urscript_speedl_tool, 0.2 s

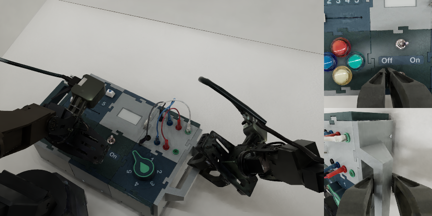R 77 724 346, -57 75 32, 66 66 -37, 21. L -157 680 373, 15 94 31, 86 3 -52, 0. Camera 795, 0 83 56, 100 0 0

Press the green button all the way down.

speedl(in_tool([0.001, 0.003, 0.000, 0.00, 0.00, 0.00]), a=5) # right
rq_move(255) # right
speedl(in_tool([0.026, -0.098, 0.001, 0.06, 0.33, -0.07]), a=5) # left
rq_move(255) # left
